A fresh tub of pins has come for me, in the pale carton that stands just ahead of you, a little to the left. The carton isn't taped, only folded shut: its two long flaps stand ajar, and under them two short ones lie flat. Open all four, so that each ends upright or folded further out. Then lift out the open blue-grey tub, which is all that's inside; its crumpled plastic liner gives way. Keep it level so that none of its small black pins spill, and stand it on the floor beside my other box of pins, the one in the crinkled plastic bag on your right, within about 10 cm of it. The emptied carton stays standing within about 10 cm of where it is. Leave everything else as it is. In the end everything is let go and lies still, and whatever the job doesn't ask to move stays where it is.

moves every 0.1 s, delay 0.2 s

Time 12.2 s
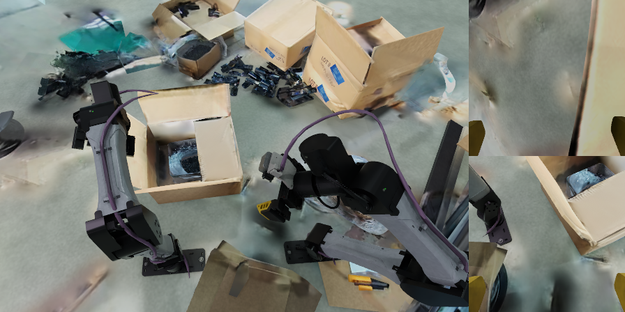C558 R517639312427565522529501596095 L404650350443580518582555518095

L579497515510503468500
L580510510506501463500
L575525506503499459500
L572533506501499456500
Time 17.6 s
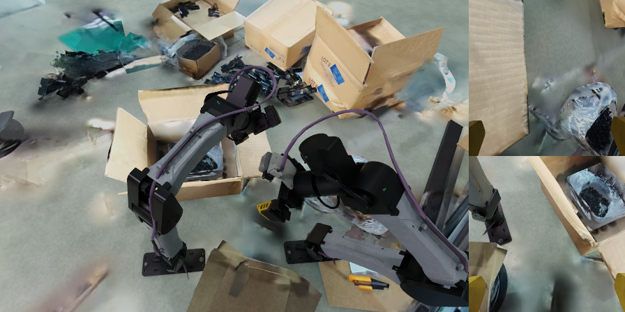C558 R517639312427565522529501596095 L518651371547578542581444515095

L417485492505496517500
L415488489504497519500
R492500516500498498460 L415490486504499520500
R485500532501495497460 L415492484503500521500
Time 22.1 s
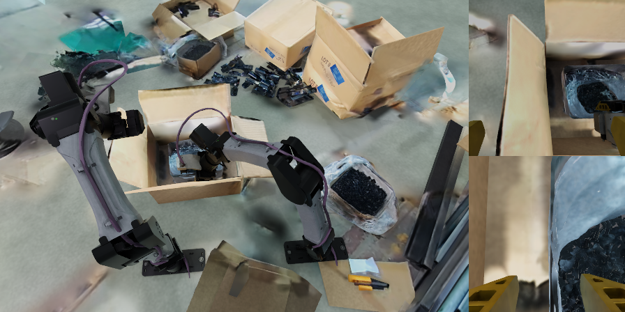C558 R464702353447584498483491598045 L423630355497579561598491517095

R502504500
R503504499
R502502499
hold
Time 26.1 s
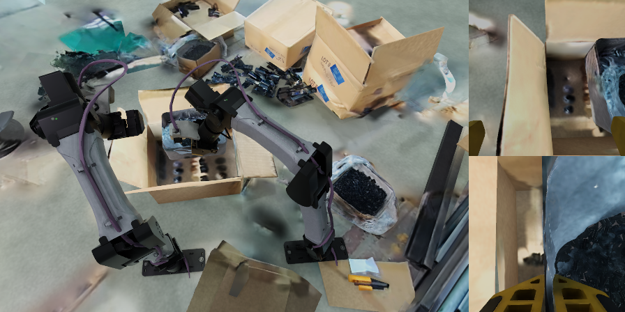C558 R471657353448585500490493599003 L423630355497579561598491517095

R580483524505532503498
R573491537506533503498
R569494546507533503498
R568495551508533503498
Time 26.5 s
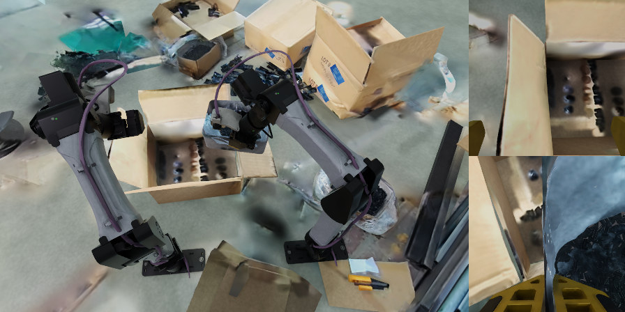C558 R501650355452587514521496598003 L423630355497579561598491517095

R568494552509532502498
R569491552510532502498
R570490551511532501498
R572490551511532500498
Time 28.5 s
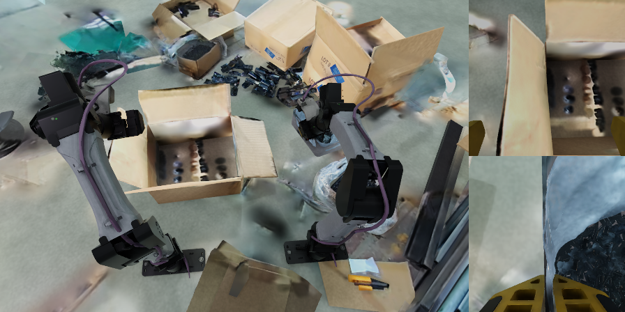C558 R562679386485587548591494541003 L423630355497579561598491517095

R502497507503500499498
R502498504
R501499502
hold
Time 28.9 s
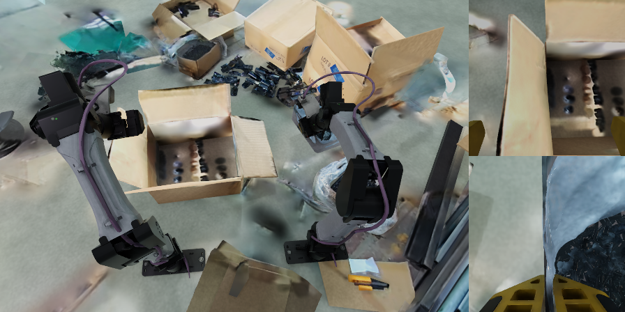C558 R563678389485584552591491540003 L423630355497579561598491517095

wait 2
R501515500
R501530500
R500550500
R500564498
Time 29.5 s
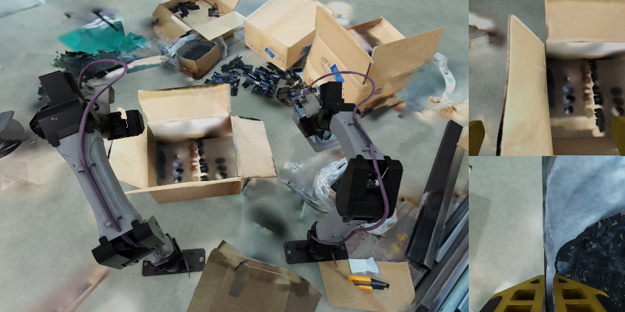C558 R563678390486583553591490540003 L423630355497579561598491517095

R501558500
R501546504
R501527508505500499498
R501516510506500499498
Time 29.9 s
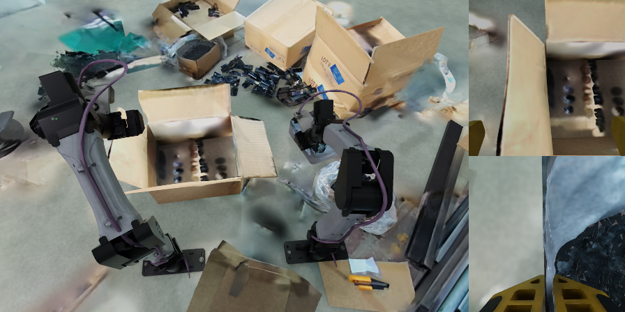C558 R563698387485586548591493540003 L423630355497579561598491517095

R501514507505500500498
R500517503
R500516499
R500514497
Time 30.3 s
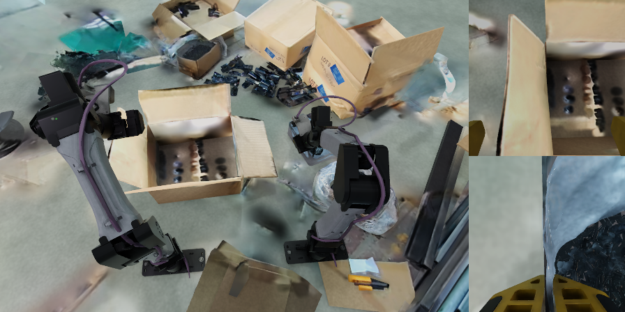C558 R563703390486584553591490540003 L423630355497579561598491517095

R500507497499500500540
R500505497499500500540
R499504494498500501529
R497504488494500502500
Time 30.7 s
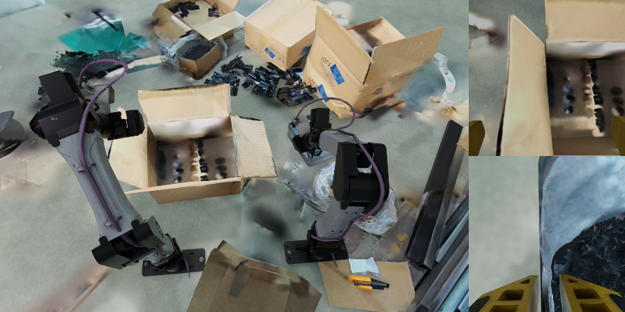C558 R563704392487582555591488539028 L423630355497579561598491517095

R497506486493500502500
R497506486493500502500
R497508485493500502500
R497508484493500502500
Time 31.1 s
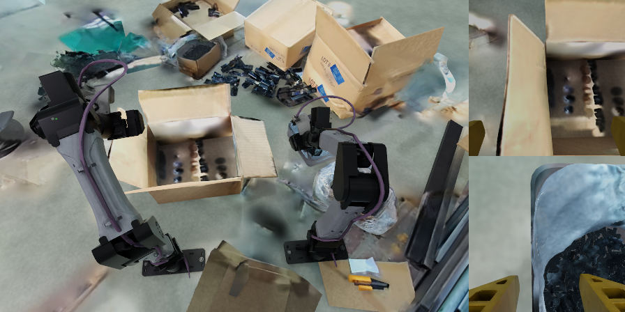C558 R564703393488581558591486539044 L423630355497579561598491517095

R497508484492500502500
R497508485493500502500
R497506487494500502500
R497504491496500502500
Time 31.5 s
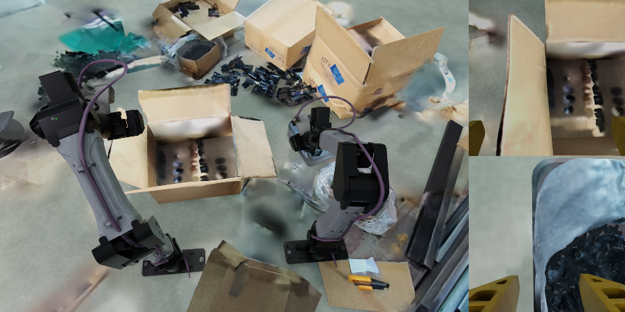C558 R564704392488582556591487539044 L423630355497579561598491517095

R498503494
R498503497
R498502499
R499502499
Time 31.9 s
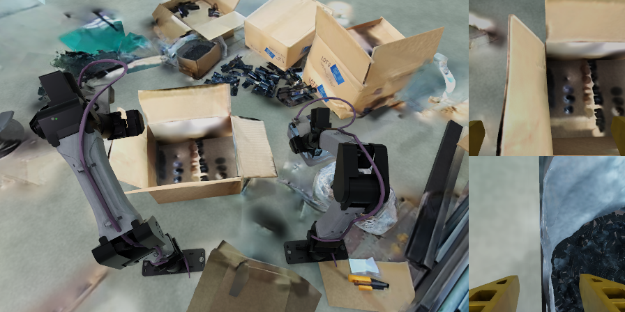C558 R564704390487584553591489540044 L423630355497579561598491517095

R499502499
R499502499
R500502499
hold
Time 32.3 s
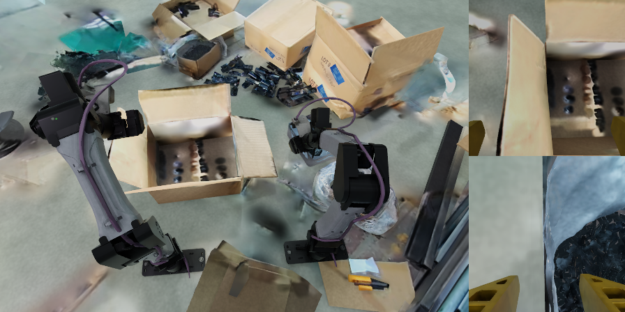C558 R563704390486584552591490540044 L423630355497579561598491517095

hold
hold
hold
hold
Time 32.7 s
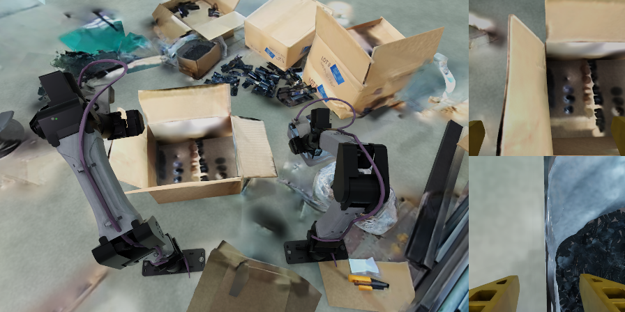C558 R563705389486584552591490540044 L423630355497579561598491517095

R500485501
R500470501
R505451497501500500540
R509436495502500500540
R516429485501500500532
R519432475498499499511
R517444471496498499506
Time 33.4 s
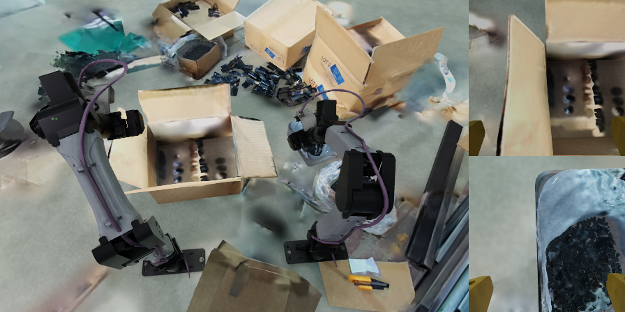C558 R565691389487583555592490538086 L423630355497579561598491517095

R513455471495497500500
R504476478494496500500
R499491485494496500500
R496498491495496500500
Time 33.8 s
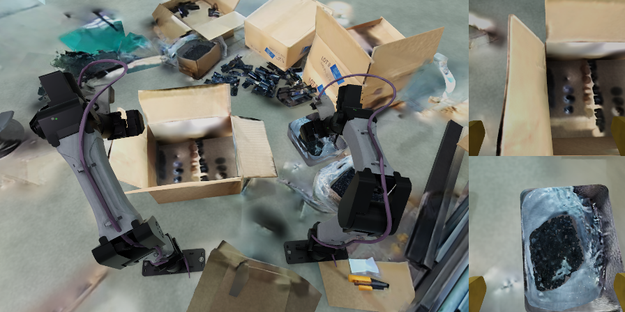C558 R572672384488581557593488536094 L423630355497579561598491517095

R497498495497497500500
R497496499499497500500
R498494501
R499495502
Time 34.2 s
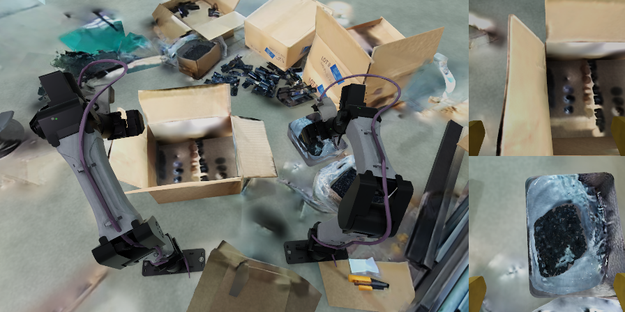C558 R572672380487584552592491538094 L423630355497579561598491517095

R499497502
hold
R499502500
R500502501
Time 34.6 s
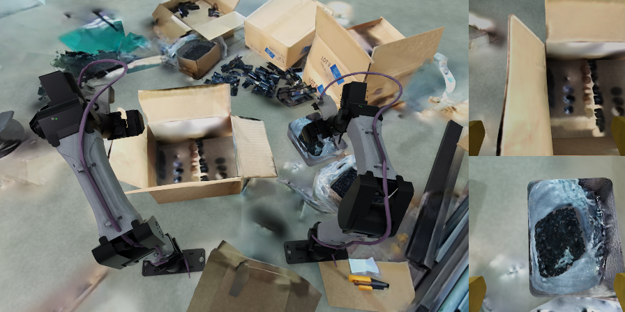C558 R572670380486584553591490539094 L423630355497579561598491517095

R500502501
R501502501
hold
hold
hold
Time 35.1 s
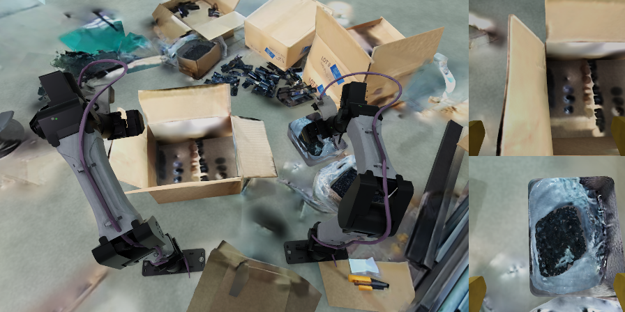C558 R572670380486584552591491539094 L423630355497579561598491517095

hold
hold
hold
hold
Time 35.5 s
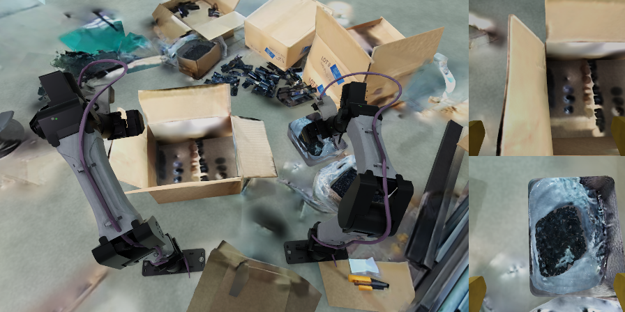C558 R572670380486584552591491540094 L423630355497579561598491517095

hold
hold
hold
hold
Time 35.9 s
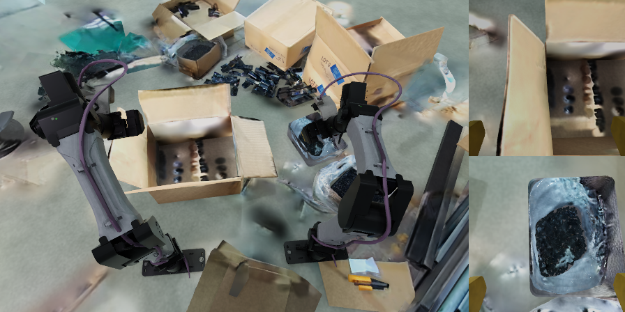C558 R572670380486584552591491540094 L423630355497579561598491517095

hold
hold
hold
hold
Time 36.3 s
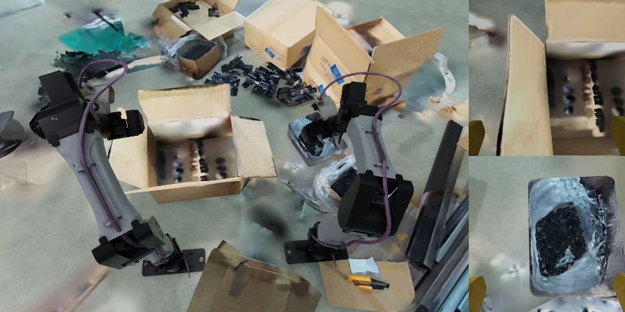C558 R572670380486584552591491540094 L423630355497579561598491517095

done
